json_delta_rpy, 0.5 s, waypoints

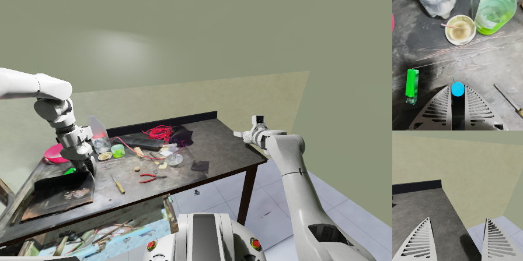R 515 -245 94, 91 -2 -41, -2 -100 1, 119. L 293 515 19, 8 4 -100, 1 -100 -4, 28. Base. Camera -239 23 527, 88 1 -48, 0 -100 -1

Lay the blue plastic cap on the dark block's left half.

{"right": {"rotation": {"roll": 0.0, "pitch": 0.1, "yaw": 0.0}}, "left": {"position": {"x": -11.0, "y": 2.2, "z": 66.2}, "rotation": {"roll": -0.2, "pitch": 0.6, "yaw": -4.4}, "grip": 0.18}, "base": {"forward": -0.1, "left": 0.1, "turn_left": 0.0}}
